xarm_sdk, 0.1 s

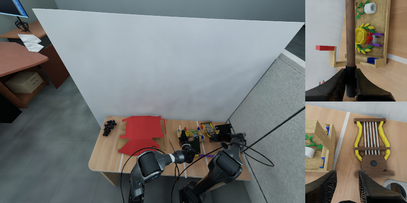R 351 -360 114, 53 12 -84, 22 -97 0, 32. L 305 -123 130, 76 -7 -65, -65 -20 -74, 15. Camera -120 79 924, 69 3 -72, 8 -100 3
right.set_servo_cartesian([351.5, -360.2, 114.0, 180.0, -33.2, 13.0])
right.set_gripper_position(276)
left.set_servo_cartesian([304.5, -122.6, 130.3, -131.3, -11.1, -85.3])
left.set_gripper_position(130)

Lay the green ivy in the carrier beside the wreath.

right.set_servo_cartesian([351.3, -360.4, 114.0, 180.0, -33.2, 12.9])
right.set_gripper_position(273)
left.set_servo_cartesian([312.7, -137.6, 116.0, -131.2, -10.4, -84.2])
left.set_gripper_position(0)
